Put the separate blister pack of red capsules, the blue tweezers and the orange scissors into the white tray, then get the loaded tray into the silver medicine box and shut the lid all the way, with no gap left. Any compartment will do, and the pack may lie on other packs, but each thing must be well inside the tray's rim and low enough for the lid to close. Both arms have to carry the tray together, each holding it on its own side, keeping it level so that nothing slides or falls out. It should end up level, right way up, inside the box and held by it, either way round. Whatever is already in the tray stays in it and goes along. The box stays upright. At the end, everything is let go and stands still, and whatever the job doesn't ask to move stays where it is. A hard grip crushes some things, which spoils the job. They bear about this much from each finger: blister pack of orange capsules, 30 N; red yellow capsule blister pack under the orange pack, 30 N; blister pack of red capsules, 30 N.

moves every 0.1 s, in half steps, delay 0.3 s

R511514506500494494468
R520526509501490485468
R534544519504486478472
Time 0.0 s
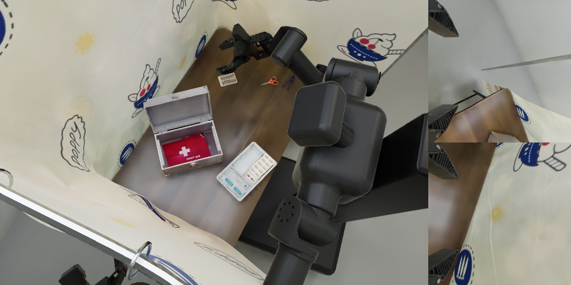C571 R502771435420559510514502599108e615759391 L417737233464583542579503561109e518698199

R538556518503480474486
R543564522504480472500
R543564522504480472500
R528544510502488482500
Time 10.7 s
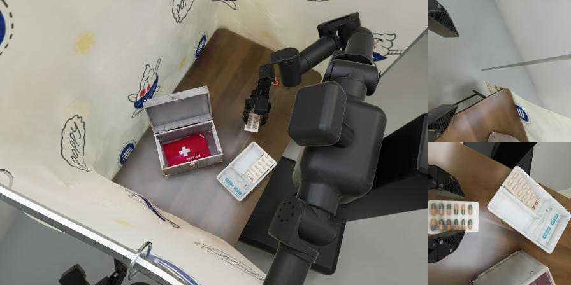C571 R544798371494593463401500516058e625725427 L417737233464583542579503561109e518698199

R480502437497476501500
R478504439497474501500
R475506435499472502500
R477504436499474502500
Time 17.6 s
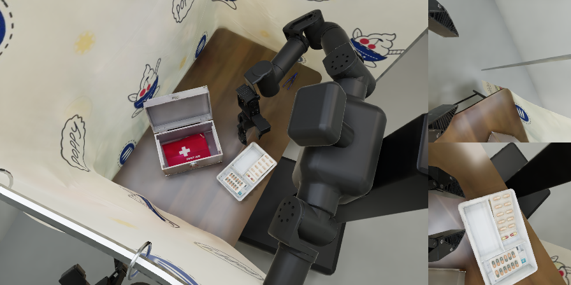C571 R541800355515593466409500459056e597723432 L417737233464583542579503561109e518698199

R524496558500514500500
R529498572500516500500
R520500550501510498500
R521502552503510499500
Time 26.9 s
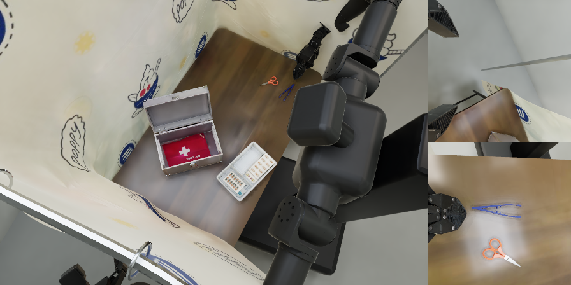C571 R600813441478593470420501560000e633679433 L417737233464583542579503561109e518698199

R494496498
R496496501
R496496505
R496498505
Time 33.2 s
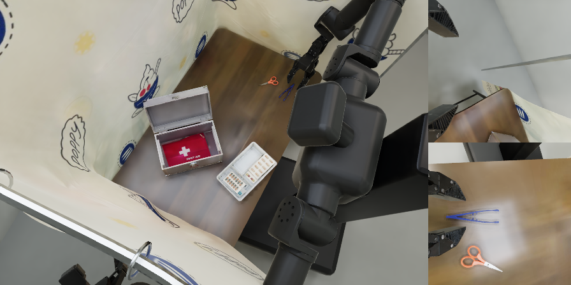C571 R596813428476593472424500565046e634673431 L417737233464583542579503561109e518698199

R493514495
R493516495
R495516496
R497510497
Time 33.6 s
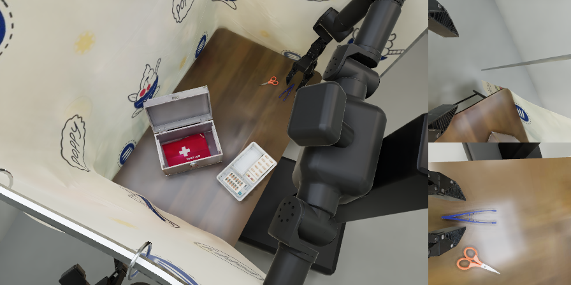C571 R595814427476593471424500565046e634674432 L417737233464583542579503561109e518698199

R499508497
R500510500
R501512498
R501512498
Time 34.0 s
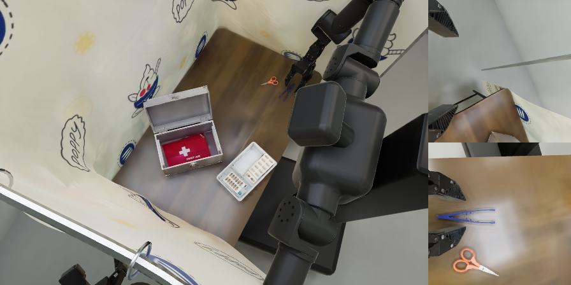C571 R594816426476593471424500565046e634677432 L417737233464583542579503561109e518698199

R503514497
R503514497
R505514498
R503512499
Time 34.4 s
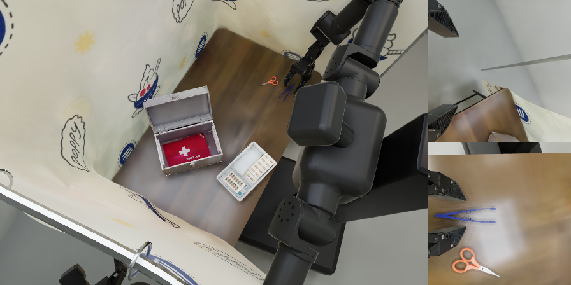C571 R593818426475593472424500565046e633678433 L417737233464583542579503561109e518698199

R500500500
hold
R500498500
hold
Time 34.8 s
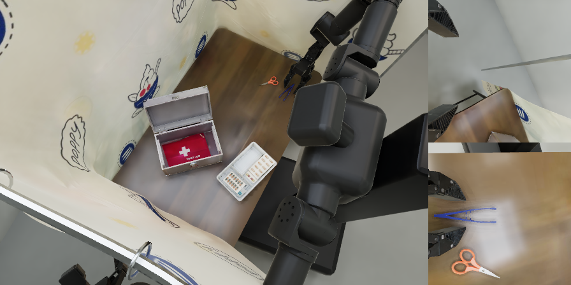C571 R593819426475592471424500565047e633679433 L417737233464583542579503561109e518698199

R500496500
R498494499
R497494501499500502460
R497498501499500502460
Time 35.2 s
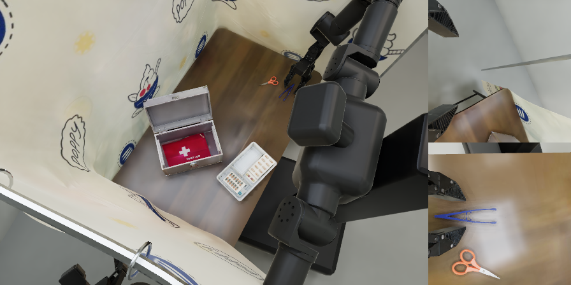C571 R594819426476593471424500565046e633679433 L417737233464583542579503561109e518698199

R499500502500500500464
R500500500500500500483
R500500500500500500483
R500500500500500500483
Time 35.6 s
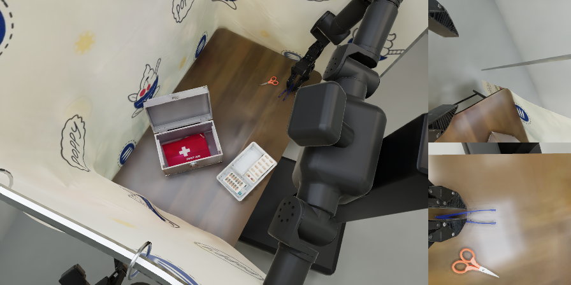C571 R594818426475592471424500565018e633678433 L417737233464583542579503561109e518698199

R500478500
R500456500
R499428504
R495412502
R497442503
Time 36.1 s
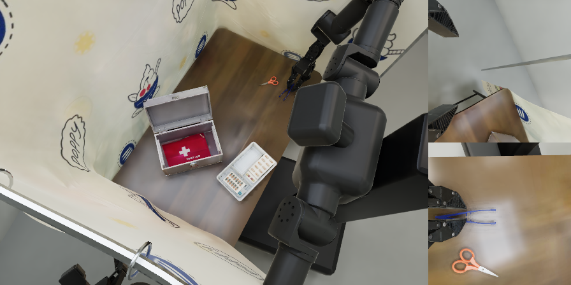C571 R594816426476592471424501565018e634676432 L417737233464583542579503561109e518698199

R497480503
hold
hold
hold
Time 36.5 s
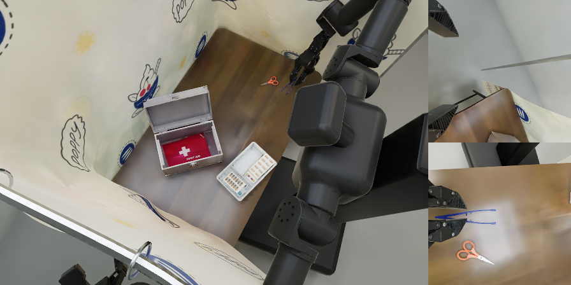C571 R594803427476593471424500565018e635665428 L417737233464583542579503561109e518698199

hold
R483494477
R470490453
R459486436499502502490
R462486435
R460486434
R473490458500502500490
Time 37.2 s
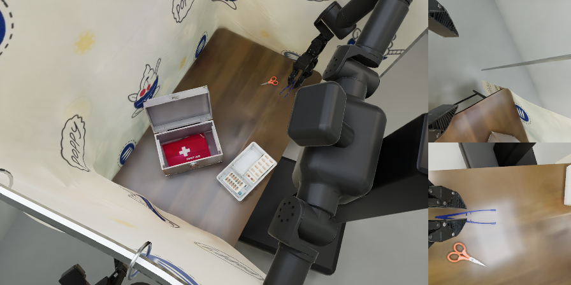C571 R590802421475593471424500566018e635663428 L417737233464583542579503561109e518698199

R473488458
R470488449
R458486434499500502490
R472490456
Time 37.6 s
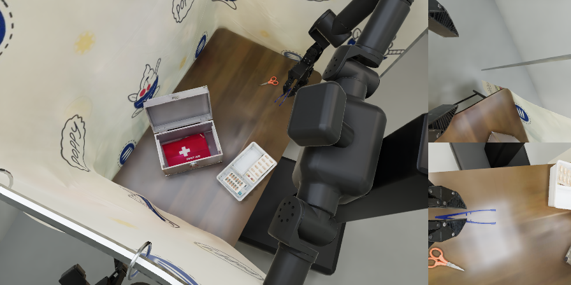C571 R584800410475593472426500567018e635662427 L417737233464583542579503561109e518698199

R472492454
R466494447500502500490
R457490431
R470492453
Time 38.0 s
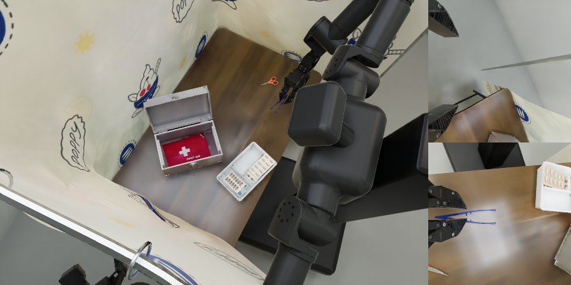C571 R578798400475593472426500567018e635663428 L417737233464583542579503561109e518698199

R470496453499500502490
R464498446
R454494428497500503490
R466496453
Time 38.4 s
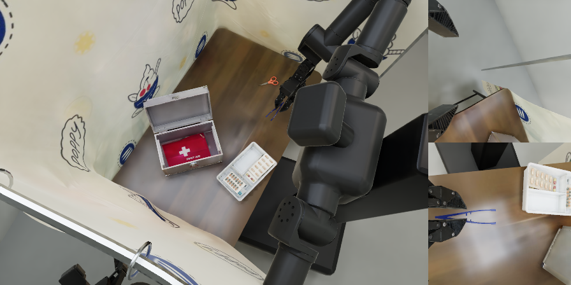C571 R573797390475593473427500568018e634668430 L417737233464583542579503561109e518698199

R468498454
R464502446502502501490
R454500428
R465498451
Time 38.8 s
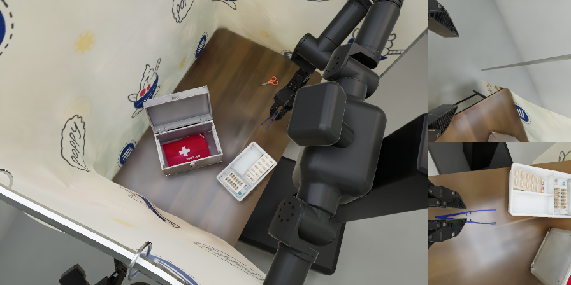C571 R566797380475593473428501569018e631678433 L417737233464583542579503561109e518698199

R465500455499500504490
R464506448
R453506432
R463504455
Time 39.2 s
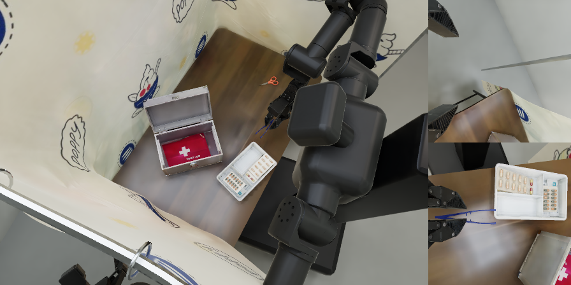C571 R560798370474593474429500570018e624694436 L417737233464583542579503561109e518698199

R465504455499502504490e462580482
R464508448e450598469
R461508432
R472506454
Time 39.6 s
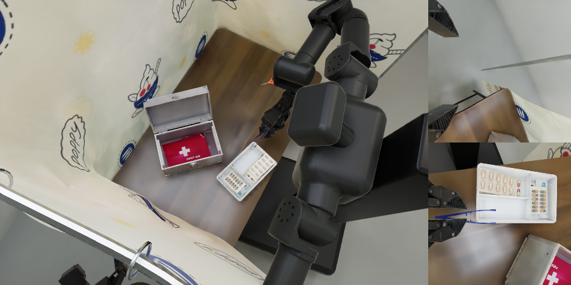C571 R554799361473593474429499571018e614712435 L417737233464583542579503561109e518698199

R475506463
R477506468
R481506465498502499490
R484506473e462516488
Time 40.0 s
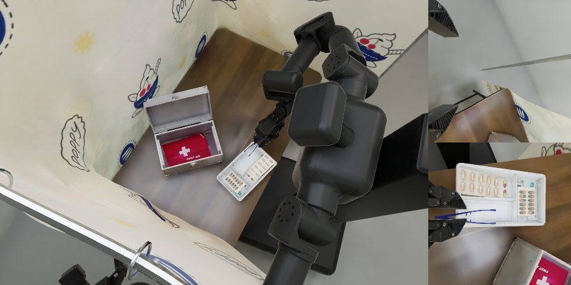C571 R548800351472593474430499572018e605727430 L417737233464583542579503561109e518698199

R489506477e464506493
R491504484
R491502484
R493502485
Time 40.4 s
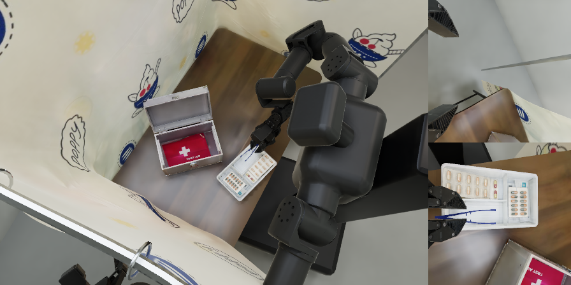C571 R544801346472593474431500573018e599733426 L417737233464583542579503561109e518698199

R492504486
R495504485e476500496
R497502490e478494501
R499502497
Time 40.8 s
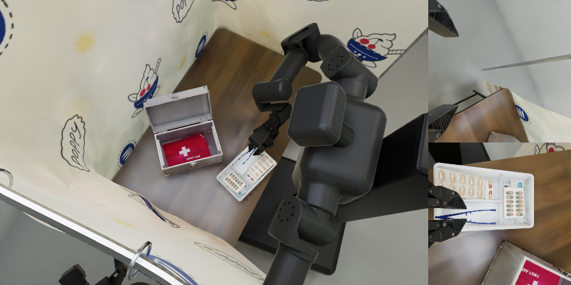C571 R542802343472592474431500572018e595734425 L417737233464583542579503561109e518698199

hold
hold
hold
R503520499
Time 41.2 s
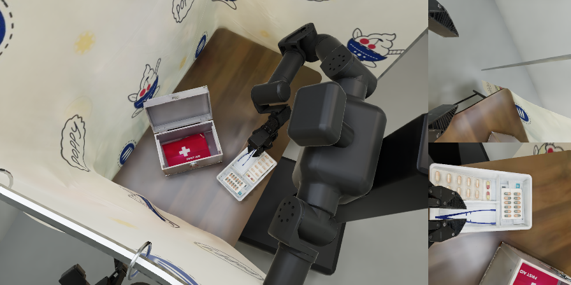C571 R541802341472592474431500572018e592734424 L417737233464583542579503561109e518698199

R505536498
R512542496
R510540497
R507528498
R507518498
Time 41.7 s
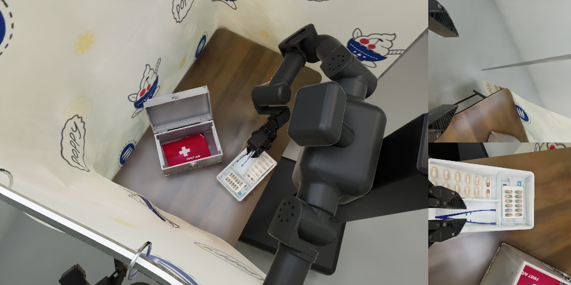C571 R541806341471592474431499572018e593734424 L417737233464583542579503561109e518698199

R505510498
R505506498
R505502498501500498514
R503502499501500498506
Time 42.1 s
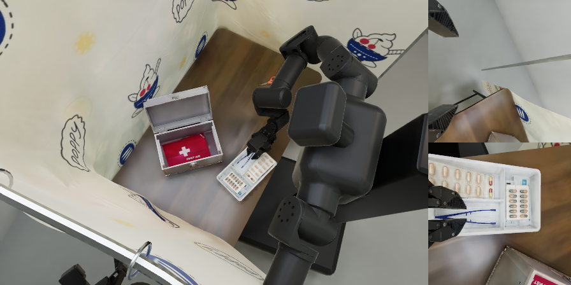C571 R541811341472592474431499572018e595736423 L417737233464583542579503561109e518698199

hold
hold
hold
hold
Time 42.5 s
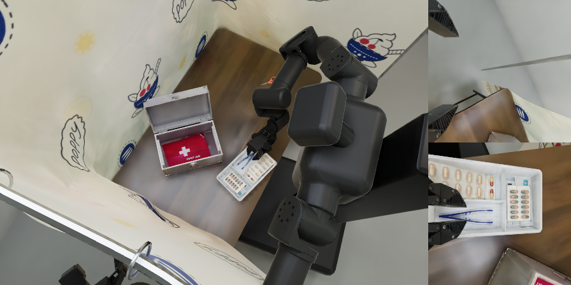C571 R542811341473593474431500572024e595736423 L417737233464583542579503561109e518698199

R500484500
R500468500
R494450498
R494438500
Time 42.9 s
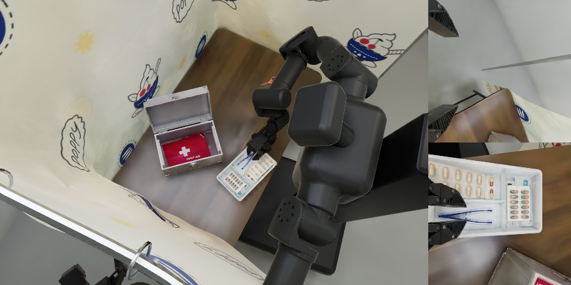C571 R542811341473593475431500572024e594736423 L417737233464583542579503561109e518698199

R491460501e483482511
R490486503e491486507
hold
hold
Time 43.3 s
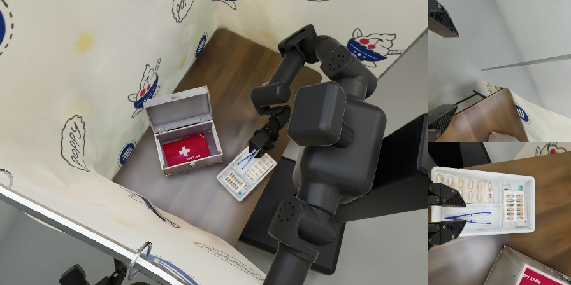C571 R543802341473593474431500572024e592734424 L417737233464583542579503561109e518698199

hold
hold
R510498525500504500532
R518496549500506500532
R525494567500508500524
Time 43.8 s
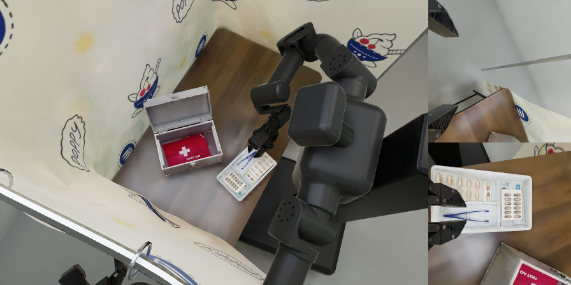C571 R542801341473593474431500572024e592732425 L417737233464583542579503561109e518698199

R525494571500510500508
R525496571502510501500
R526496569502510501500
R528494570501510498500
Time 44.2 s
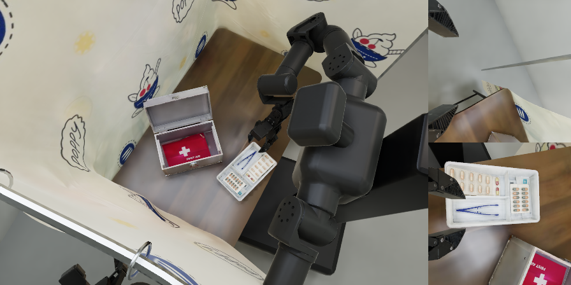C571 R545800350472592475434500575053e601725431 L417737233464583542579503561109e518698199

R528494570501510498500
R527496572503510499500
R531498573503510499500
R530500570501508498500
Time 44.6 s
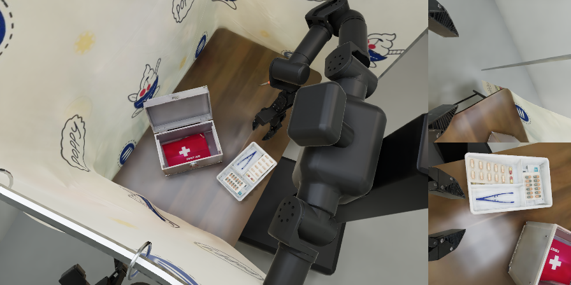C571 R550799364470592476439500579054e615709436 L417737233464583542579503561109e518698199

R534502570501510496500
R533504574501510496500
R531506571501510498500
R531510573503510499500
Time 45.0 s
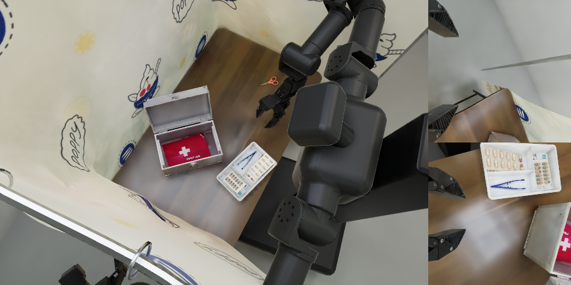C571 R554798377468592478444500583054e625692436 L417737233464583542579503561109e518698199

R533512572501510496500
R531510571501510496500e507448488
R531512573503510499500e502454490
R531516573503510499500
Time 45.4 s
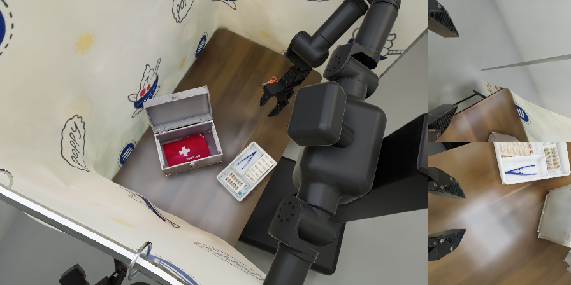C571 R559798391467592480449500586054e631679434 L417737233464583542579503561109e518698199

R532518569501510496500
R530518569501510498500
R529518572501510498500
R531520571501510498500
